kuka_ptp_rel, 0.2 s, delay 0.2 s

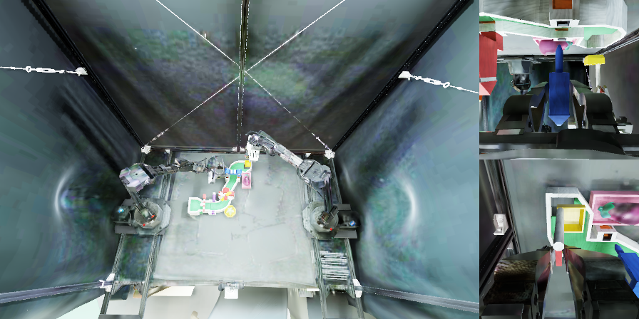R joints -42 29 -24 8 77 137, 327 -51 142, 0 18 -98, -100 -1 0, 5. L joints 47 11 37 70 -47 -41, 231 61 126, 0 -93 -35, 100 -1 2, 24. Camera -234 9 1226, 45 -1 -90, 2 -100 2

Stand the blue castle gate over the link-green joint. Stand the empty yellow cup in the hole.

R: PTP_REL {A1 -0.05, A2 0.08, A3 -0.18, A4 0.00, A5 0.10, A6 -0.03}
R: GRIP(0.0)
L: PTP_REL {A1 0.14, A2 0.91, A3 0.35, A4 -1.21, A5 -0.74, A6 1.17}
L: GRIP(0.0)
